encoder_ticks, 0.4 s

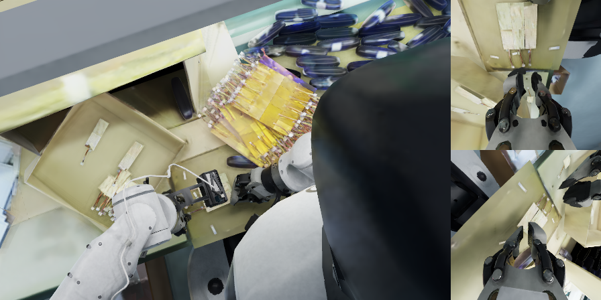R joints -51 -55 3 -111 -107 -36 19, 186 84 33, 0 68 -73, 61 58 54, 9. L joints 88 -30 -53 -130 59 -35 -65, 192 202 56, 2 -22 -98, -100 -3 -1, 12. Camera 121 130 1076, 16 -6 -99, -34 -94 0
1471,1420,2082,786,825,1643,2268,9,3051,1701,1450,566,2722,1645,1313,12

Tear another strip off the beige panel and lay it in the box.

1471,1420,2082,786,825,1643,2268,9,3049,1680,1469,589,2749,1627,1323,12
